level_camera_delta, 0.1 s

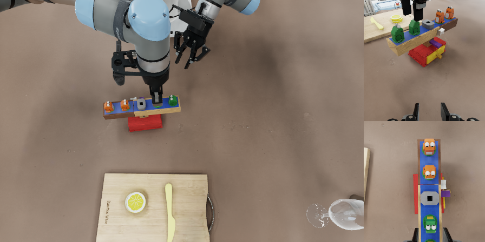R -50 643 357, -1 100 0, -10 0 99, 41. L 29 715 533, -39 73 -56, -82 0 57, 38. Camera 803, 4 92 39, 100 -4 0

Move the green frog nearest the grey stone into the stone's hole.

R500503499500500500505 L500500500500500500499
